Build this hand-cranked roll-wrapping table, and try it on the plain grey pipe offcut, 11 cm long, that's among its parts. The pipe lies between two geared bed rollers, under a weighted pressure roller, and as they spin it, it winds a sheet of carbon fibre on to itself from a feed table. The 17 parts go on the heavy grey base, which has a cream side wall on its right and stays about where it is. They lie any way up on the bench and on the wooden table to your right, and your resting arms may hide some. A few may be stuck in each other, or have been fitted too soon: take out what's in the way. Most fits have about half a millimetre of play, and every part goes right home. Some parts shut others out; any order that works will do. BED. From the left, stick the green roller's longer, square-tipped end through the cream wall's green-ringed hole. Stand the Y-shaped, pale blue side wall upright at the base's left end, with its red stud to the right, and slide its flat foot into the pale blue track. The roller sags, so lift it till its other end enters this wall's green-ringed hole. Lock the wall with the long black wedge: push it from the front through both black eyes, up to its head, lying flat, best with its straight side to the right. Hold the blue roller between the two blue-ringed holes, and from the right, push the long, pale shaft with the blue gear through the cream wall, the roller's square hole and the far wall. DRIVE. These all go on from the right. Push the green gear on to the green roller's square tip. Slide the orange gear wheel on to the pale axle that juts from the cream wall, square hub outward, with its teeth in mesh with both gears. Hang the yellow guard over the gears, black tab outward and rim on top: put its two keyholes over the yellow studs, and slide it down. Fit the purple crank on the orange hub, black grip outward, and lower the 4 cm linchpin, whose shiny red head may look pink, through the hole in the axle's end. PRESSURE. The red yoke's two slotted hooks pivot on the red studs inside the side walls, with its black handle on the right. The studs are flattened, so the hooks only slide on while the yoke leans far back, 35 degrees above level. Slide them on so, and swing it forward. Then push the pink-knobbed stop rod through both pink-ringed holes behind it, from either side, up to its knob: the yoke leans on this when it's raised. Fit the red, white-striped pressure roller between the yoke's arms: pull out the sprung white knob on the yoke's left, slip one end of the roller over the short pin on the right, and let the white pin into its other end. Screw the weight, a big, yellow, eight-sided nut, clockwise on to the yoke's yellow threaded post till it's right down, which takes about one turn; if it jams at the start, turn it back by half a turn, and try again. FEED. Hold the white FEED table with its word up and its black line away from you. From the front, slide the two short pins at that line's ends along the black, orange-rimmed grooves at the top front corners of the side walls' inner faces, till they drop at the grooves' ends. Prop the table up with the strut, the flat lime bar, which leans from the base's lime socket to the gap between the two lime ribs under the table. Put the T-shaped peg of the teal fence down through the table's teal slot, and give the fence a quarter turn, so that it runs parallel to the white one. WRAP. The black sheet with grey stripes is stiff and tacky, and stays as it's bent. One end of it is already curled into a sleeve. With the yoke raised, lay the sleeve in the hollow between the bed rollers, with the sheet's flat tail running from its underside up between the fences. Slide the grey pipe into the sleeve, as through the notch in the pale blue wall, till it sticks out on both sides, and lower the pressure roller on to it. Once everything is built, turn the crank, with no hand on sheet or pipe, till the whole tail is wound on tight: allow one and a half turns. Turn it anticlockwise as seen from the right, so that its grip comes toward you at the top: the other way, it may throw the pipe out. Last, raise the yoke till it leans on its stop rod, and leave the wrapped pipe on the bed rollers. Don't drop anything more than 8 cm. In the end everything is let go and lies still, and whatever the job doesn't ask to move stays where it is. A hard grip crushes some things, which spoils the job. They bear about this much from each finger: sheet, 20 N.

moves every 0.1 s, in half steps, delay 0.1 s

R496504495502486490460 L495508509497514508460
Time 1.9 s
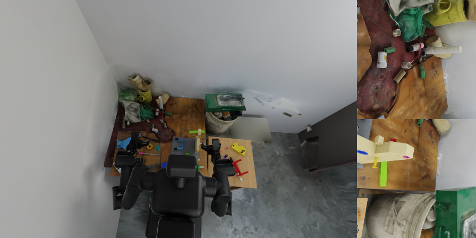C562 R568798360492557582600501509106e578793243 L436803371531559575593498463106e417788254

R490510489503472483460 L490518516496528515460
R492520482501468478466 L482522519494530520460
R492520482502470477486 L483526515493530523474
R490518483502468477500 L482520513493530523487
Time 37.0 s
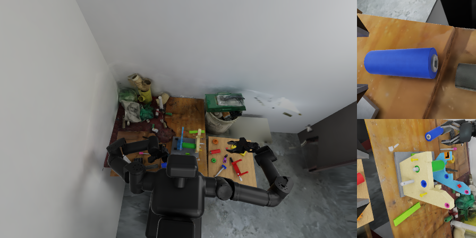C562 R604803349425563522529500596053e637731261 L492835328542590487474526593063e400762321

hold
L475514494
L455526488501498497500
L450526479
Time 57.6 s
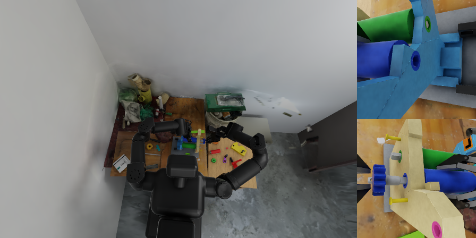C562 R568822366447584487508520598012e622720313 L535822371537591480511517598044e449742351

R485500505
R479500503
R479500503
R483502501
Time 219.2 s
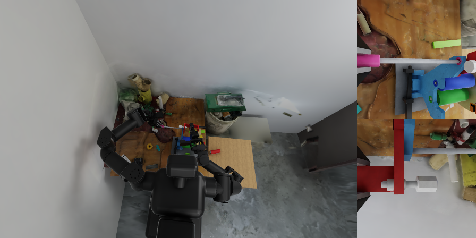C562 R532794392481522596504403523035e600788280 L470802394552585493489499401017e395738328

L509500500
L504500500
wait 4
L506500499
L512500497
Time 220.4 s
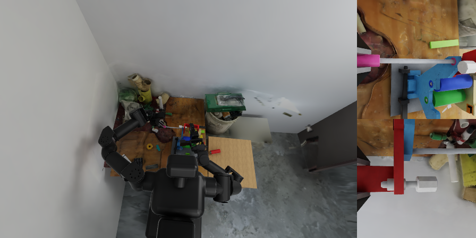C562 R532794392481522596504403523035e600788280 L474803394551586494491498400017e397738330

L572494489
L589488478499508494490
R492502497 L603486470498512492490
R487502495 L619484462498514490490
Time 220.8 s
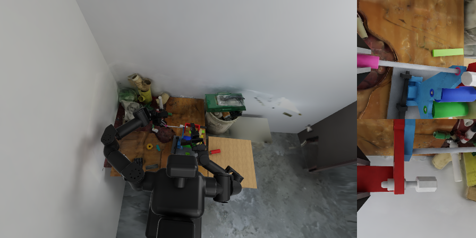C562 R534794393483522596504403523035e600788280 L477804397548588498496500400018e400739332

R482502495 L635484457497516488490
R481502493 L634484456497516488490e550522536
R481502493 L633486454496514491490e550522536
R481502493 L634486451496514491490
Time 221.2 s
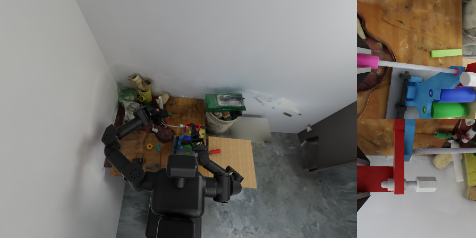C562 R534794393483522596504403523035e600788280 L477804398549587498496500400018e400739332

R481502493 L632486452496514491490
R481502493 L632486452498514490490
R481502493 L632486452498514490490
R481502493 L631486450496514491490
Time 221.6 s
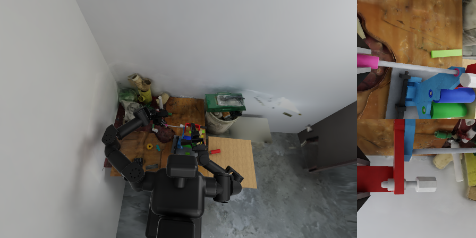C562 R534794393483522596504403523035e600788280 L477804398549587498496500400018e401740333

R481502493 L631484450496516491490
R481502493 L630484448496516491490
R481502493 L630486448498514490490
R481502493 L647486447498514490490
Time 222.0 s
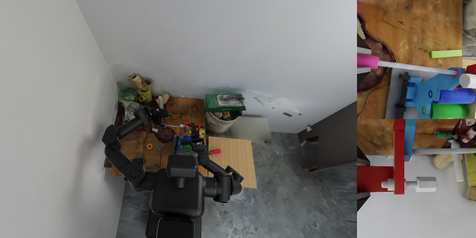C562 R534794393483522596504403523035e600788280 L477804398548588499497500400018e401740333

R481502493 L647486445496516491490
R481502493 L646486443496516491490
R481502493 L646486443496516491490
R481502493 L645486442496516491490
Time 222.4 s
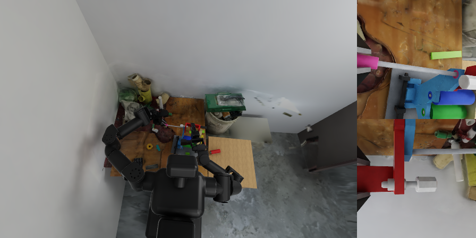C562 R534794393483522596504403523035e600788280 L478804399548587499496500400018e401740333

R481502493 L645486442496516491490
R481502493 L645488442496514491490
R481502493 L643488442496514491490
R481502493 L643488442494516492490
R481502493 L640488441494516492490
R481502493 L640488441496516491490
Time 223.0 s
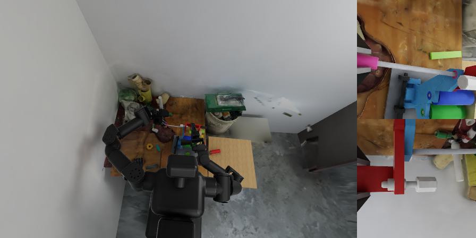C562 R534794393483522596504403523035e600788280 L478804398548588498496500400018e401739333

R481502493 L639488442496516491490
R481502493 L639486442495516489490
R481502493 L639486442495516489490
R481502493 L500500500500500500490
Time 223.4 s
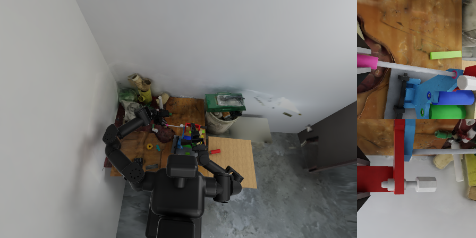C562 R534794393483522596504403523035e600788280 L479804399548588498496500400018e402739333

R481502493
R481502493 L495498498
R481502493 L495500498
R481502493 L497500499
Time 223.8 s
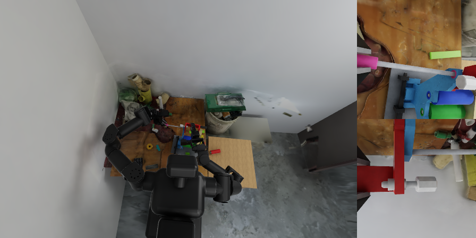C562 R534794393483522596503403522035e600788280 L478803398549587498496500400018e401739333

R486502493
R486502493
R489502494503498501490 L499500498500506500490
R490500493504500500490 L499498498499508503490
R494500492506502499490 L500496496499510503490
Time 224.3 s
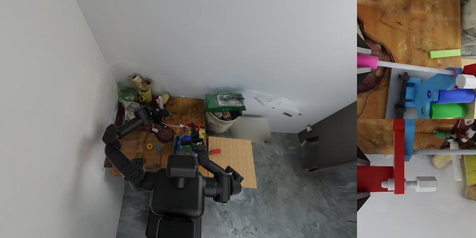C562 R533793393483520597503402521035e600788280 L478803398548588497494500400018e402739334

R497498493509504500490 L501496497499512503490
R499498494509504500490 L501496497499510503490
R502500495507504501490 L501496497500510504490
R504500494506506499490 L498496496502512504490
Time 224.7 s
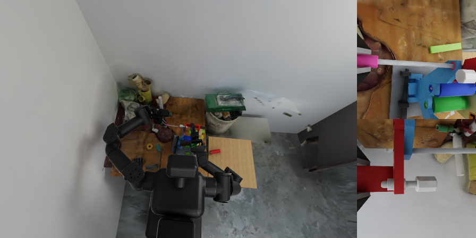C562 R534793392486514598503401514035e598789279 L478802398546589493487499401017e403738335

R506500495508506498490 L498496496501510502490
R505500496 L497500499499506503490
R504502498
R504502500 L498502496
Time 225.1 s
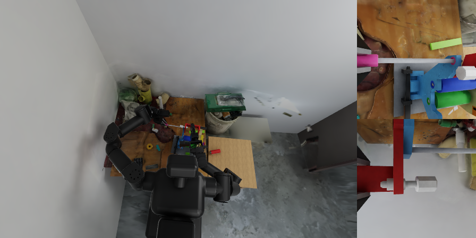C562 R534792391488510599503401511035e597790278 L478801398545589492482500402017e403737335

L498502496
L498502496
L498502496
hold
hold
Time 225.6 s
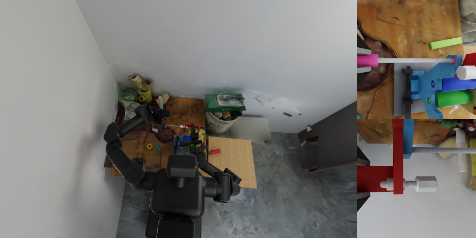C562 R534792391488510599503401510035e597790278 L478802398544589491482499402017e403737335

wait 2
L506500499
L514498498
L512498497
L514498498
L516498497
L519496498
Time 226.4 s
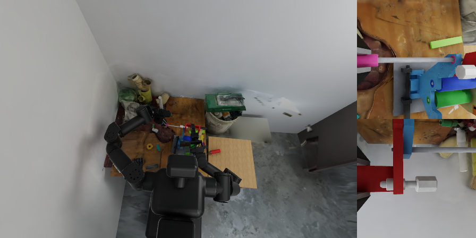C562 R534792391488510599503401510035e597790278 L480802397543590491482499402017e404737336

L517496499
L519494498
L519494498
L515494500
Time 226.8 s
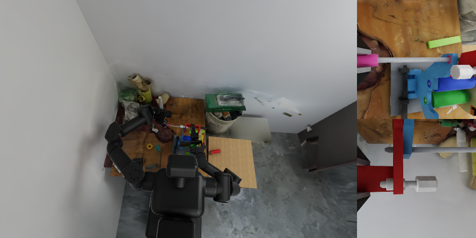C562 R534792391488510599503401510035e597790278 L482802397543590491482499402017e405737337

L511494499
L509496500
L507496501
L507496501
L507496501
L507496501
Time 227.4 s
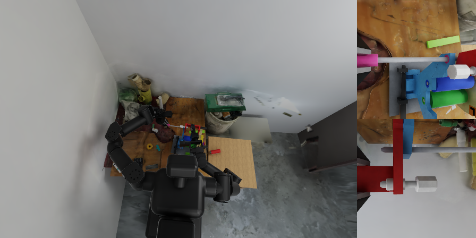C562 R534792391488510599503401510035e597790278 L483801396544590491482499402017e405737337

L503498501
hold
hold
L513498499
L524498495
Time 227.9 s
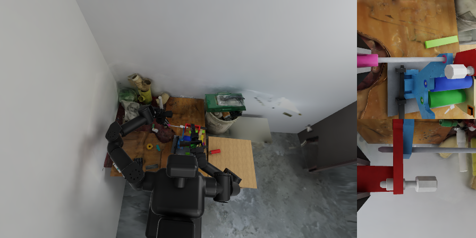C562 R534792391488510599503401510035e597790278 L484801396544589491482499402017e406738337

L529498495
L522500496
L519500498
L511500499
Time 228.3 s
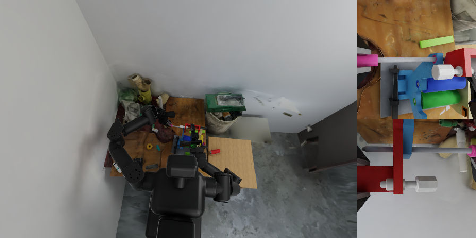C562 R534792391488510599503401510035e597790278 L489801395544589491482499402017e408738339

L508500498
L508500498
L510500498
L510500498
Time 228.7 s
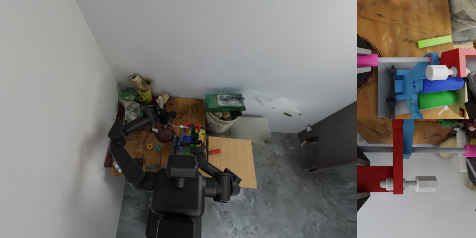C562 R534792391488510599503401510035e597790278 L491801395544589491482499402017e409738340

L511500499
L510500498
L504500500
hold
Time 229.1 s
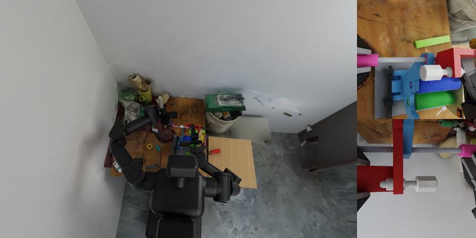C562 R534792391488510599503401510035e597790278 L493801395544589491482499402017e411738340

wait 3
L513502499
L526500494
L532500494
L528500494
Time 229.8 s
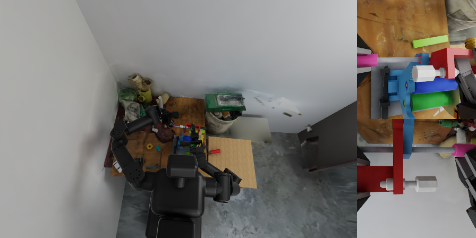C562 R534792391488510599503401510035e597790278 L497801394544589491482499402017e412738341

L522500496
L512500497
L510500498
L512500497
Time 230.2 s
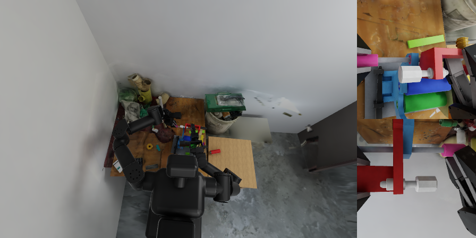C562 R534792391488510599503401510035e597790278 L500801394544589491482499402017e415739343

L514500496
L512500497
L512500497
L512500497
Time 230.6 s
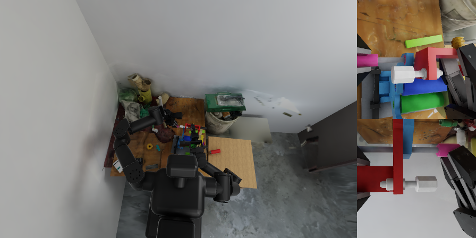C562 R534792391488510599503401510035e597790278 L502801393544589491482499402017e416739343

L507502497
L504502498
hold
hold
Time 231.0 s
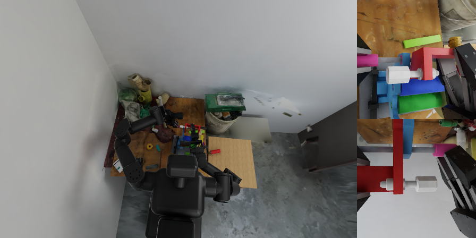C562 R534792391488510599503401510035e597790278 L503801393544589491482500402017e417739344

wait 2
L505500497499502503490
L512498497
L512498497
L512500497
L512500497
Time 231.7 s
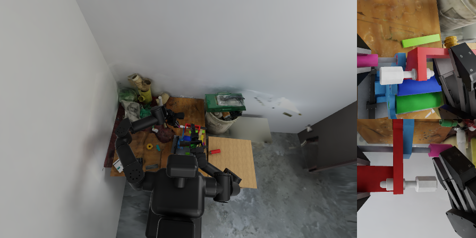C562 R534792391488510599503401510035e597790278 L506800393543590491481499402017e419739345

L512500497
L509500496
L510500498
L507500497
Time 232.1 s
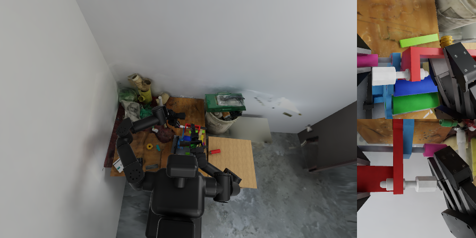C562 R534792391488510599503401510035e597790278 L507800393543590491481499402017e420739345

L505500497
hold
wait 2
L503500497498500492490
L507500497497500484490
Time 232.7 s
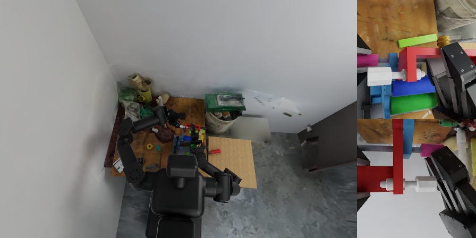C562 R534792391488510599503401510035e597790278 L508800392545589491481500402017e420740345

L507500497494500478490
L509500496494500478490
L509502496495500485490
L509502496498500490490
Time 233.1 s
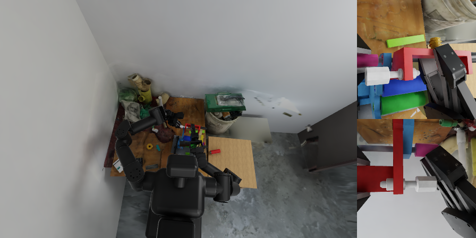C562 R534792391488510599503401510035e597790278 L510800392557582488481499402017e417743343

L510502498
L509502496
L507502497
L504502498
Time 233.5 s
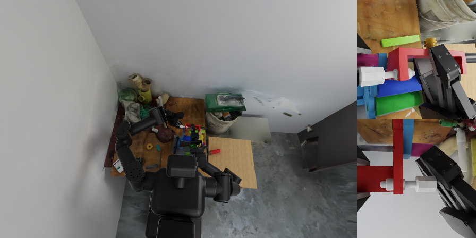C562 R534792391488510599503401510035e597790278 L512800392558580488481499402017e417744343

L504502498
L504502498
L503502497
L503502497
L503502497
L503502497
L503502497
L503502497
L503502497
L503502497
L503502497
L503502497
R501502502494500501490 L501500497499500498522
R500504504488500503490 L499500498499502498522
R501504506488500503490 L496500502500500500517
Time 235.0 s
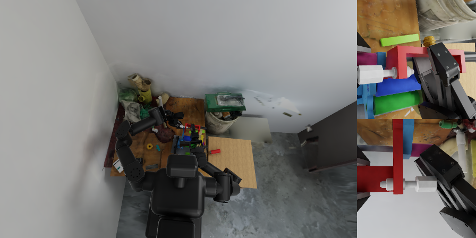C562 R534793392488514598504401514035e597790278 L512800391559580487480499402034e417744343

R501504506488500503490 L494498505
R500502504492500502514 L494498505
R501500502498500501506 L496498506
R496498500 L494498507
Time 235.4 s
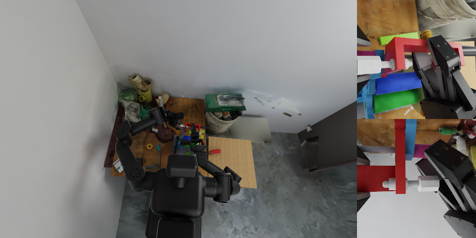C562 R536794393489519598505402520042e597790280 L512800391559580487480498402038e417744343

R489498496 L494498507
R488496497 L495498504
R488496497
R489498496
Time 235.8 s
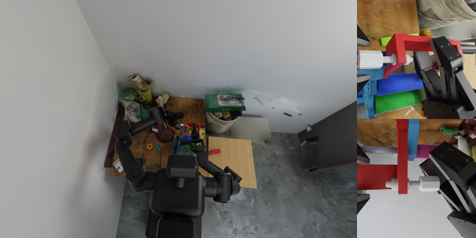C562 R536794393489519598505402520041e598789279 L512800391559580487481498402038e417744342

R496492469
R501486440
R501498451
R506500451496500500500 L486480504
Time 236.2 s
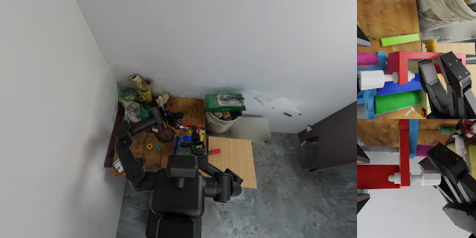C562 R535791386488518598505402519040e600789275 L511800391559580487481499402038e416743342

R516494440 L470458507497500499500
R509500454 L478464506
R532506474487496495500 L492480506491498495500
R559500484481494491500 L498486501481498491500
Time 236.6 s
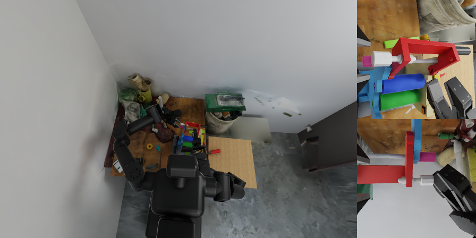C562 R539791377487523596504403524040e606785270 L507794393560579485481496402038e415742342

R576488487484496490500 L496484506480498490500
R547494492490498493500 L499492503489498494500
R545496492490498493500 L500494504489498494500
R558500488483496492500 L501490502481498493500
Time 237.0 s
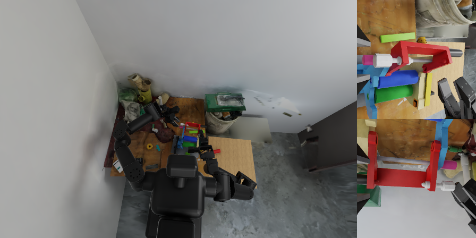C562 R550790375486533593498406533040e619773269 L506791394564574478482486403038e416742343

R575492491482496489500 L501490506481498491500
R550492494488496492500 L503494503486498493500
R552494493490498492515 L502494504486498493500
R562504487483496492515 L501490502481498493500
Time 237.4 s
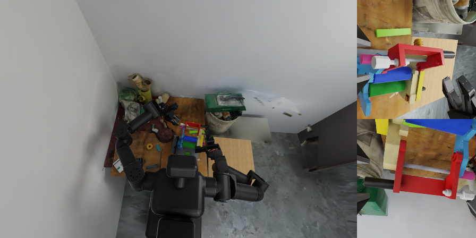C562 R562789373485544588492410544045e629757267 L506789395568567471483476405038e418742344

R576498487482496491510 L500490504481496491500
R551496492490498492500e528410498 L502494504488498492500
R534520493486498489500e512454501 L502494504486498493500
R532558483474498492500 L503488503479498492500
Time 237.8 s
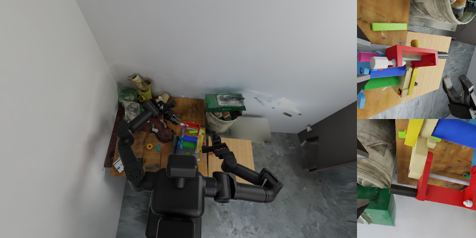C562 R573791371486555583487416553055e636739267 L506787396572560465484466407038e421743345

R538556487476498491500 L500488504479496492500
R536556488478498490500 L502494504489498494500
R533564485476500491500
R533568485474500492500 L503500497
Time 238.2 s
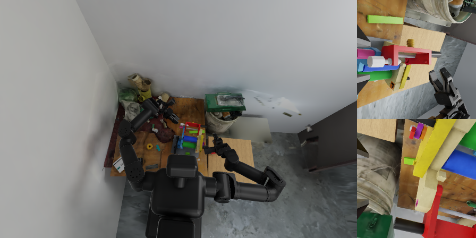C562 R580803368489569571481428567055e637736267 L506786397575554461484458411038e423743346

R520544491483500497500
R523542492486502498500
R527558483480502496500
R534568482478502495500
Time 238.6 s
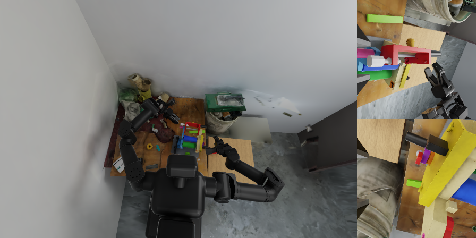C562 R584814365491579561479438576055e636739267 L506786396575554461484458411038e424743346

R521546488484502499500
R524544489486502498500
R528556485481502498500
R533568480479504497500
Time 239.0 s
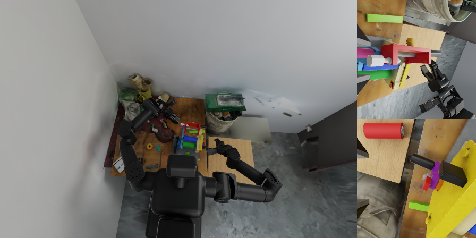C562 R589825362493586551478449583055e635744267 L506786396575554461483458411038e424743346

R521544488486502498500
R521544488487502500500
R526556486483504501500
R531566481480506500500
